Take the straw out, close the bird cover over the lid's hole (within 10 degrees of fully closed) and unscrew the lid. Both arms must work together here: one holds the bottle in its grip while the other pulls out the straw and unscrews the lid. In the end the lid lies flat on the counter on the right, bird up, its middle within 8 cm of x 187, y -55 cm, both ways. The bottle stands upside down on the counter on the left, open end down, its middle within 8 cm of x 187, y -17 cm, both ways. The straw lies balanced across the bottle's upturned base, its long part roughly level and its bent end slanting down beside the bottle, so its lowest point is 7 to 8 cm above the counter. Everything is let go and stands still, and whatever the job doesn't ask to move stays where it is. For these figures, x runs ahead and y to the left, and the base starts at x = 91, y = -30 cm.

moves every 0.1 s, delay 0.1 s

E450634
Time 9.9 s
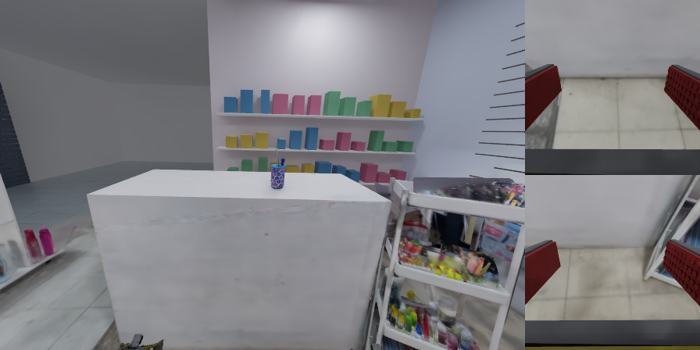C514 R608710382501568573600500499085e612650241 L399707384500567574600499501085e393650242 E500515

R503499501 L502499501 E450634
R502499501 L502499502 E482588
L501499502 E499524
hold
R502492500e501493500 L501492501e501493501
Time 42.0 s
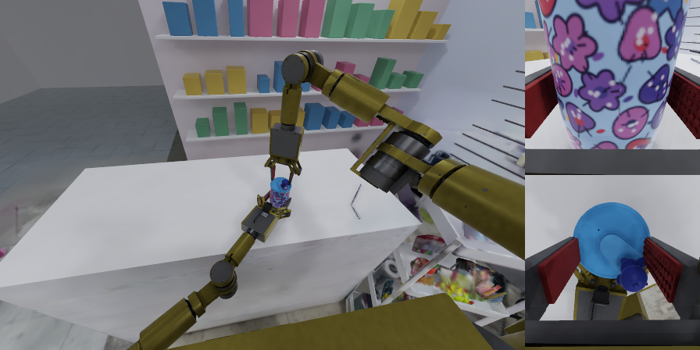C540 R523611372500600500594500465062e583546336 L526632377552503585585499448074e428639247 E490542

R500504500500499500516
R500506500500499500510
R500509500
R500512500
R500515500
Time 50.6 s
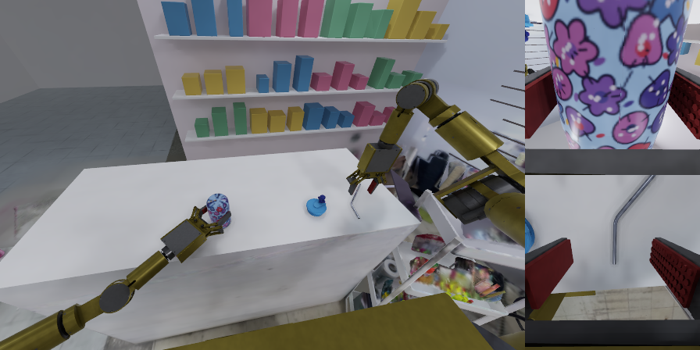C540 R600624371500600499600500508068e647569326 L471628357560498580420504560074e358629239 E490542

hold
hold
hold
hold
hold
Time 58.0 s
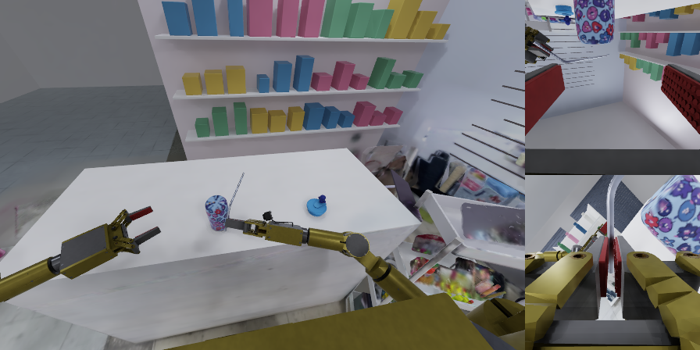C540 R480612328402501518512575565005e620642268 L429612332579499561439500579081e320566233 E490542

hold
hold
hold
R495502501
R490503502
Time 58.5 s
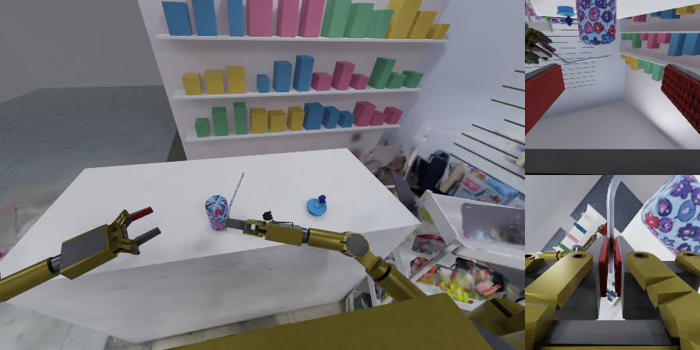C540 R480612329402501518512575565005e619643269 L429612332579499561439500579081e320566233 E490542

R480505503
R472508504
R469509504
R469509504
R481510502
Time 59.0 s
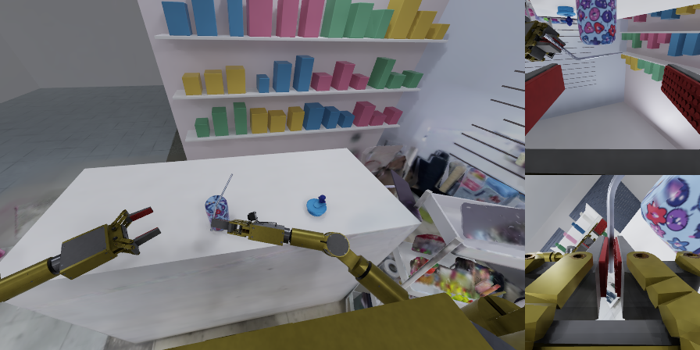C540 R469616331402501518513575565005e611643271 L429612332579499561439500579081e320566233 E490542

R491512501
R496513501
R499511500
R500507500
R500505500
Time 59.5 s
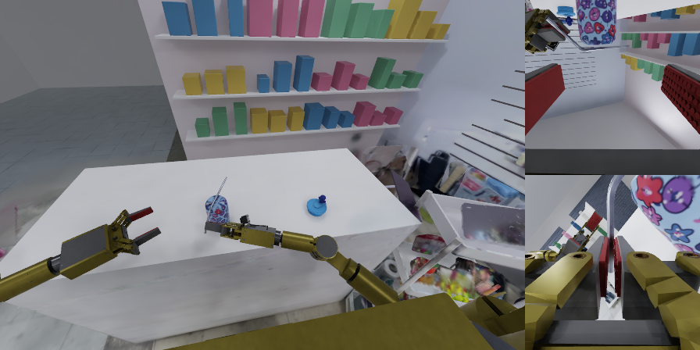C540 R463621331402500518512574566005e607644271 L429612332579499561439500579081e320566233 E490542

R500502500
hold
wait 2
R500500500500500500514
hold
hold
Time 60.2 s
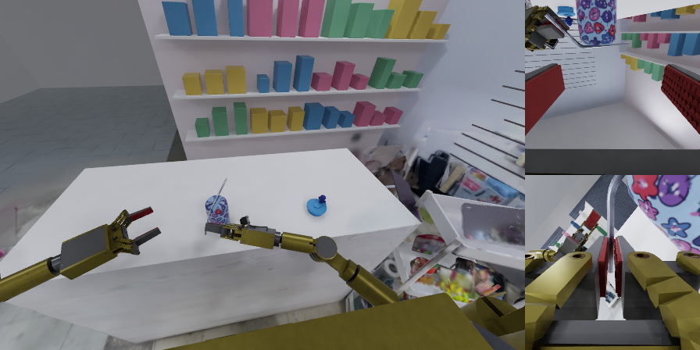C540 R463622331402500518512574566005e607644270 L429612332579499561439500579081e320566233 E490542

R500500500500500500495
R500500500500500500492
R500500500500500500494
hold
hold
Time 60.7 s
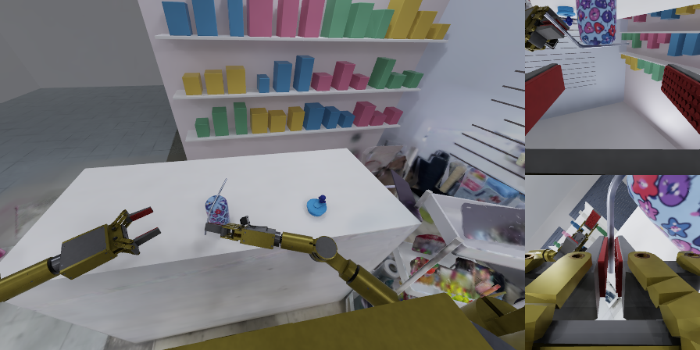C540 R463622331402500518512575566006e607644270 L429612332579499561439500579081e320566233 E490542

hold
R500500500500500500511
R500500500500500500511
R500500500500500500518
R501500500500500500513
R512500498500500500509
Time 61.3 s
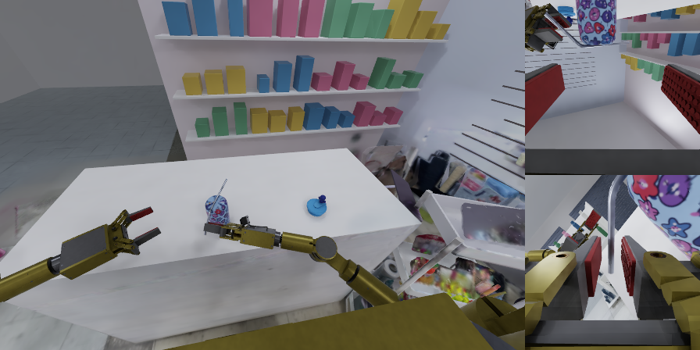C540 R463622331402500518512575566021e608644270 L429612332579499561439500579081e320566233 E490542

R522500496
R530498495500500500505
R535496494500500500505
R540489492500500500516
R545483492500500500514
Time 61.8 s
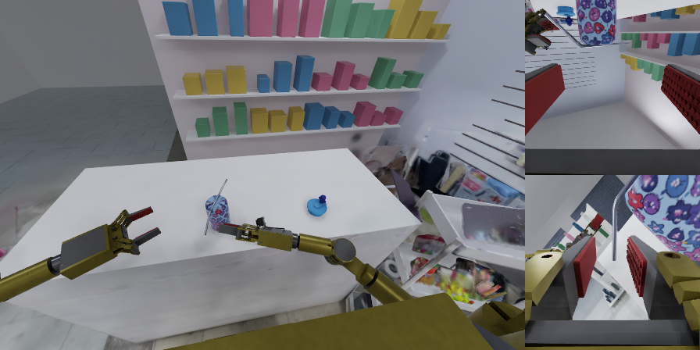C540 R478620329402500518512575565031e618643265 L429612332579499561439500579081e320566233 E490542

R538484494500500499517e540489498
R530488494500500499509e534489500
R516494496500500500506
R504500499
hold
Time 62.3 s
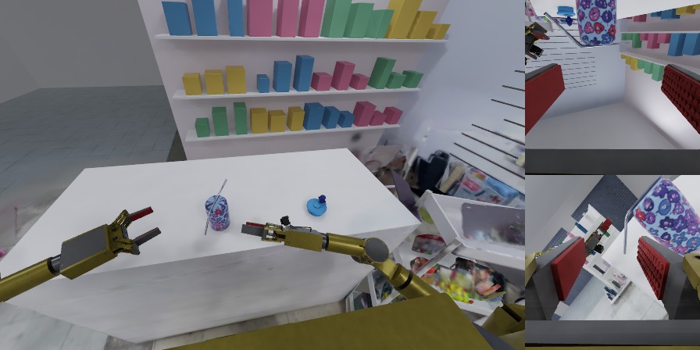C540 R493614326402500518512575565048e633639263 L429612332579499561439500579081e320566233 E490542

hold
hold
hold
hold
hold
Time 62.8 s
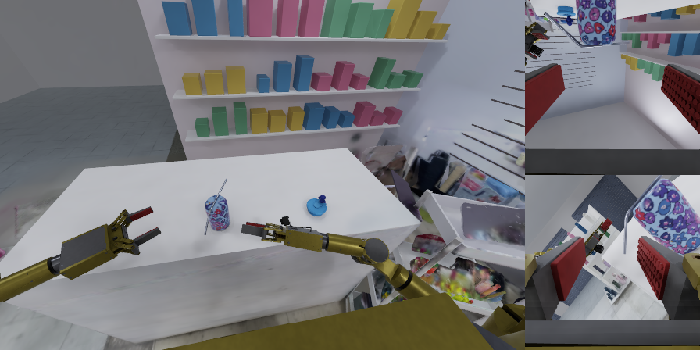C540 R493614326402500518512575565048e633639263 L429612332579499561439500579081e320566233 E490542

hold
hold
hold
hold
hold
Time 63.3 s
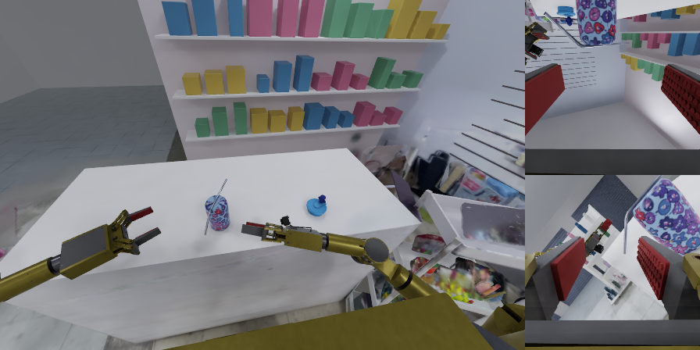C540 R493614326402500518512575565048e633639263 L429612332579499561439500579081e320566233 E490542

hold
hold
